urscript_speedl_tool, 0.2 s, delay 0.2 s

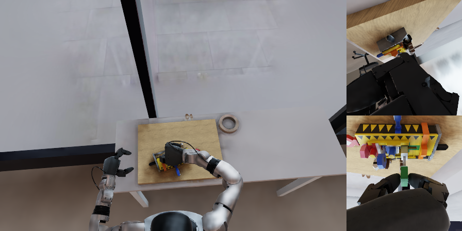R -40 1023 378, -18 83 53, -94 1 -33, 11, tips -10 68 124, -10 87 122, -47 34 57. L -222 1020 341, 87 39 31, -14 -42 90, 55, tips 30 44 122, 32 109 127, 51 33 44. Camera 1173, -2 87 49, 100 2 0

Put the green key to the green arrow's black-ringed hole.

speedl(in_tool([0.001, -0.002, 0.002, 0.00, 0.00, 0.00]), a=5) # right
rq_move(255) # right
set_thumb([0.000, 0.000, 0.000]) # right
set_index([0.000, 0.000, 0.000]) # right
set_middle([0.000, 0.000, 0.000]) # right
speedl(in_tool([0.000, 0.000, 0.000, 0.00, 0.00, 0.00]), a=5) # left
rq_move(93) # left
set_thumb([0.000, 0.000, 0.000]) # left
set_index([0.000, 0.000, 0.000]) # left
set_middle([0.000, 0.000, 0.000]) # left
